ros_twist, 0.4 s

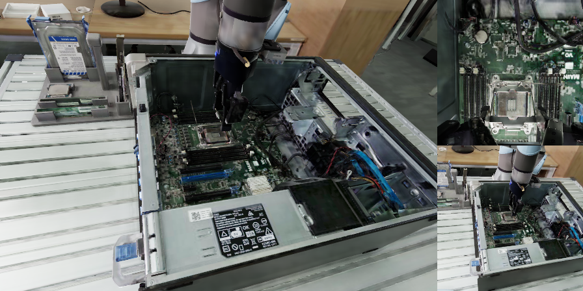R 335 -45 83, -1 0 -100, 100 -1 -1, 60. Camera 692 -204 410, -62 28 -73, 26 95 15

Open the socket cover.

twist: {linear: {x: -0.001, y: 0.004, z: 0.002}, angular: {x: -0.01, y: -0.01, z: 0.00}}
gripper: {position: 0.070}
